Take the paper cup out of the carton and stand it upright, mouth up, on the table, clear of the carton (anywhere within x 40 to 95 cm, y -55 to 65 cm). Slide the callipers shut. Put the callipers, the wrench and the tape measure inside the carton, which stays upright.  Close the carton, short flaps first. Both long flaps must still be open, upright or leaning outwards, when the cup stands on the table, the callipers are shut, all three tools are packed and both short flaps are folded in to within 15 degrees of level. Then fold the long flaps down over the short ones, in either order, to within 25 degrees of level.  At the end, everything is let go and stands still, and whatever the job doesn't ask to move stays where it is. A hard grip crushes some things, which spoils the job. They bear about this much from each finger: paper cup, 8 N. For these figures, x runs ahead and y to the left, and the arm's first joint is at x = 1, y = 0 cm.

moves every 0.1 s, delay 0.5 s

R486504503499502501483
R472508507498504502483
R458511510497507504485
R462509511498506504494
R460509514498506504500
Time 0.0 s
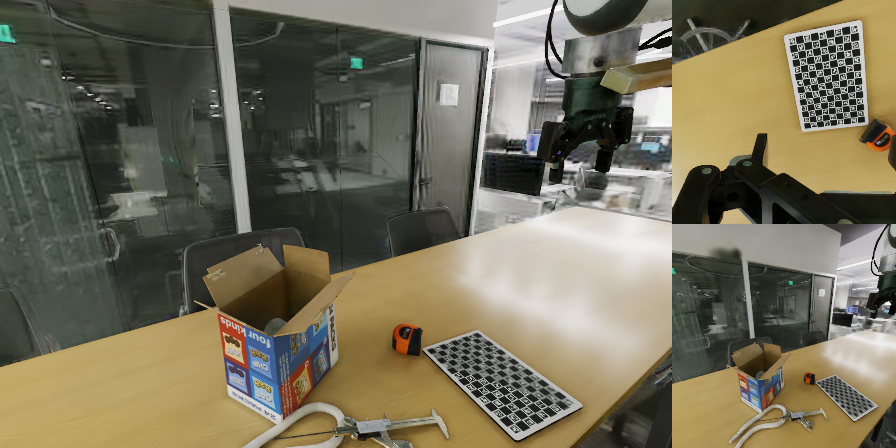C518 R605532391513599512403515482088e613456264

R459509515497507504500
R454509516497508505500
R461507514497507504500
R460507515497507504500
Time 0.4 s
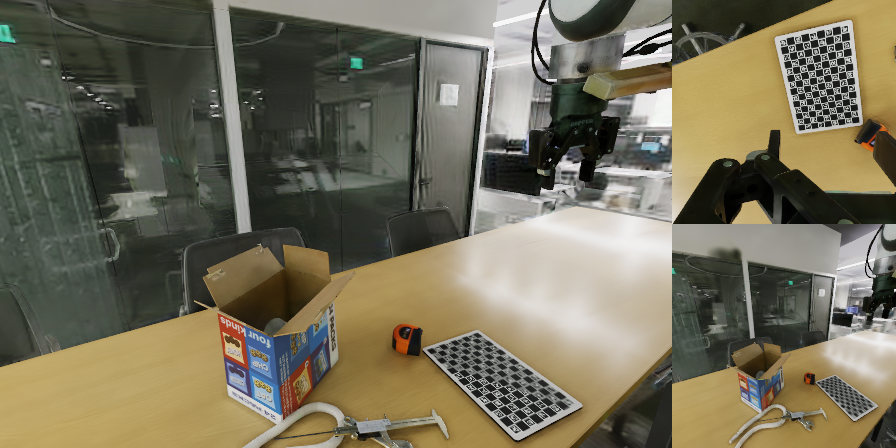C518 R598535391511599509402513486071e612456267

R458508515497508504500
R453509515497508505500
R461507513497507504500
R460507514497507504500
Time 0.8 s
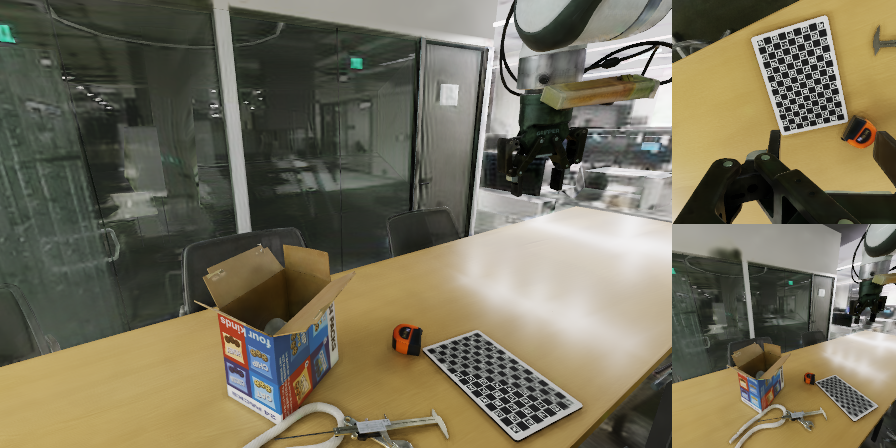C518 R587538394509599506401510491071e609455274

R458508515497507505500
R452509515497508505500
R461507513497507504500
R459508514497507504500
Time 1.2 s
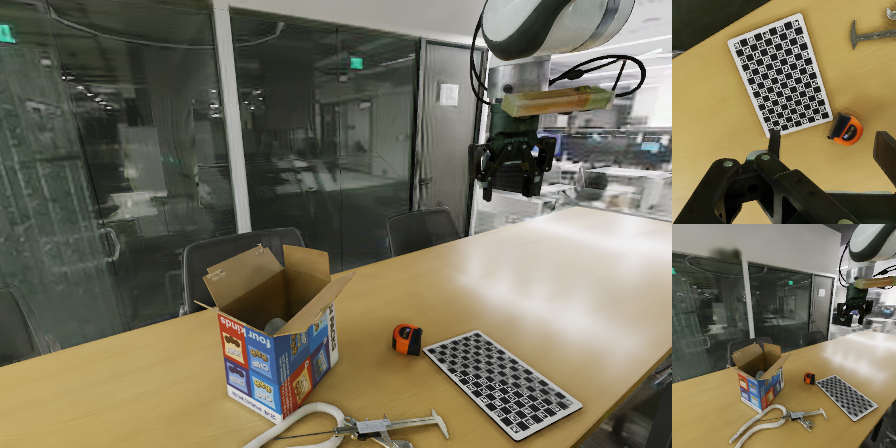C518 R575541397506600503400506497071e607454281

R457508514497508505500
R452509515497508505500
R460507513497507504500
R458508514497507504500
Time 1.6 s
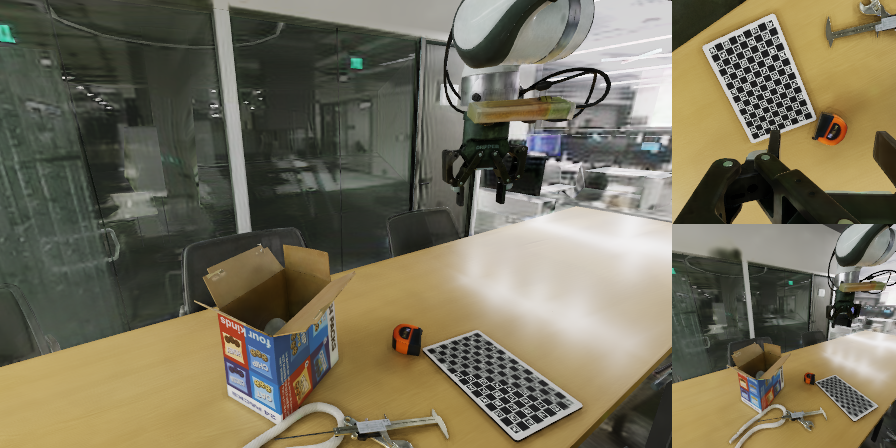C518 R565544400503600500400503503071e604455288

R456509515497508505500
R452510515497508505500
R460508513497507504500
R458508513497507504500
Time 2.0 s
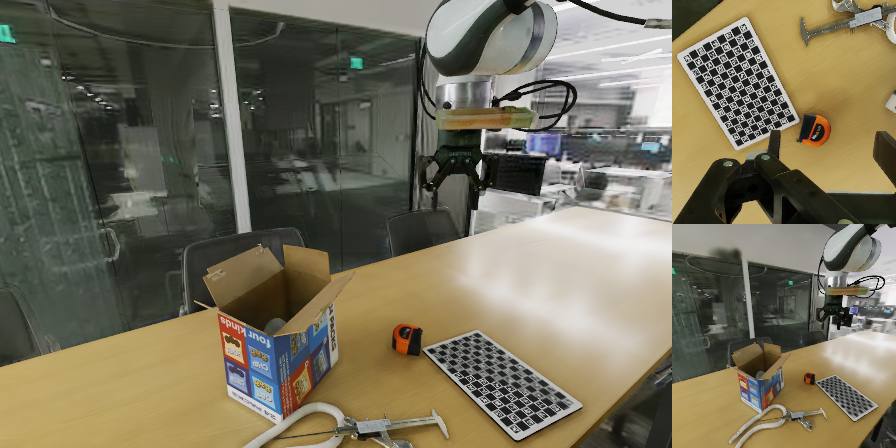C518 R554547402500600498400500509071e600456295

R456508514497508505500
R451509515496508505500
R460507513497507504500
R458508514497507504500
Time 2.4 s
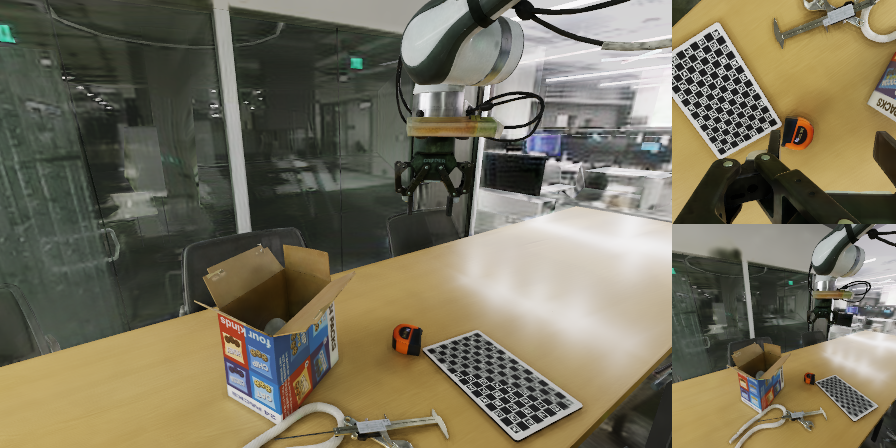C518 R543550405497600495401498515071e597458302

R456509514496508505500
R450510515496508505500
R459508512497507505500
R457509513497507504500
